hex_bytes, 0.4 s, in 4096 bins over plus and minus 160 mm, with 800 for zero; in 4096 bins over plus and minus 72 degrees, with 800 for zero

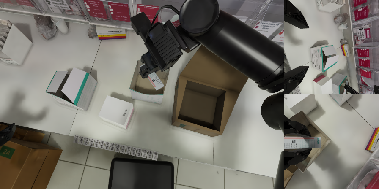R 25 567 300, -10 98 19, 86 -1 52, 36. L -440 504 113, 35 58 73, 89 2 -45, 103. Camera 704, -1 94 34, 100 1 0

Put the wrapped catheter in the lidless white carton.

718806C0D800800800C1C800800800800800800000
